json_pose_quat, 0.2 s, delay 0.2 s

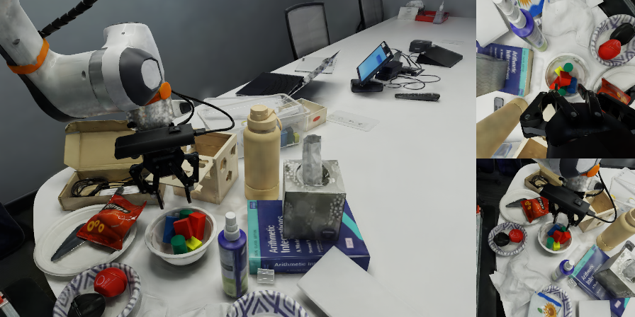R 391 102 125, -4 -21 -98, -74 67 -11, 54. Camera 69 -349 558, 65 55 -53, 63 -78 -4
{"arm": {"position": [0.391, 0.102, 0.125], "rotation": [0.063, 0.398, -0.911, 0.089], "gripper": 0.054}}

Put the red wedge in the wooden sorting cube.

{"arm": {"position": [0.388, 0.096, 0.113], "rotation": [0.064, 0.396, -0.912, 0.089]}}
